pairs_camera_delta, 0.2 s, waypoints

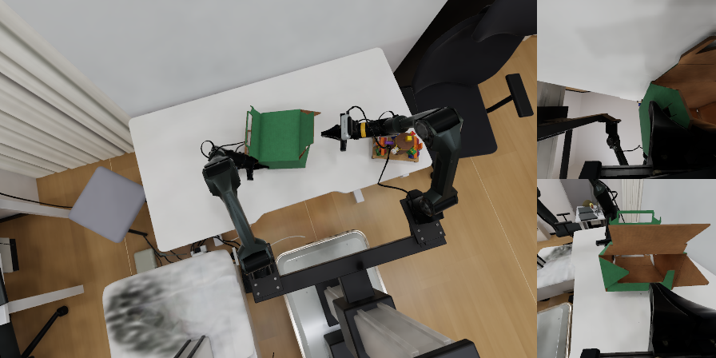R 216 -172 1141, -89 5 44, 5 -98 20, 0. L -12 -54 1244, 82 17 55, 5 -98 21, 3. Camera 1255, 0 -21 -98

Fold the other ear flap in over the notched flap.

R: position x=+14 y=-38 z=+13 rotation rx=-0.7 ry=+1.6 rz=-0.3 | L: grip=-3
